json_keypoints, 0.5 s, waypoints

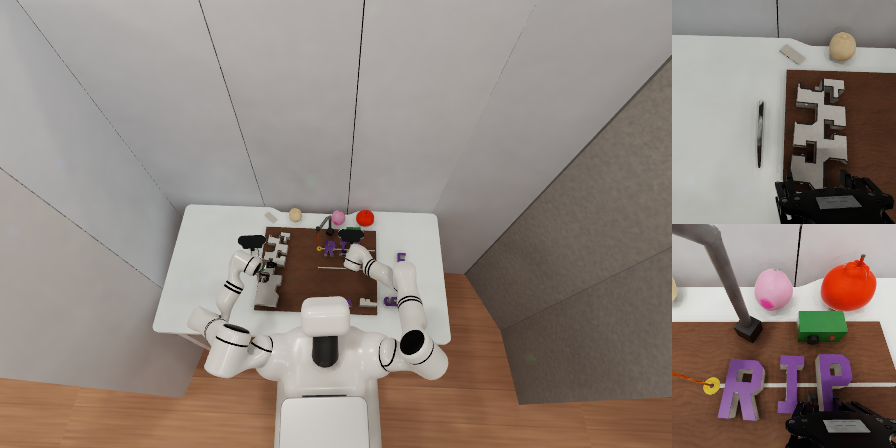R 486 -85 35, 45 -1 -89, -2 -100 0, 21. L 386 267 107, 35 2 -94, 7 -100 0, 61. Camera -140 -18 1452, 48 0 -88, 3 -100 1
{"right": {"points": [431.7, -84.1, 141.9, 486.3, -64.9, 34.8, 485.5, -105.5, 34.8]}, "left": {"points": [343.7, 264.4, 219.3, 388.6, 226.6, 107.0, 383.0, 307.7, 106.9]}}

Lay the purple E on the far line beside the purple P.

{"right": {"points": [427.1, -99.1, 183.0, 482.0, -79.8, 76.2, 481.4, -119.9, 76.1]}, "left": {"points": [343.6, 264.3, 219.3, 388.4, 226.1, 107.0, 382.8, 307.9, 106.9]}}
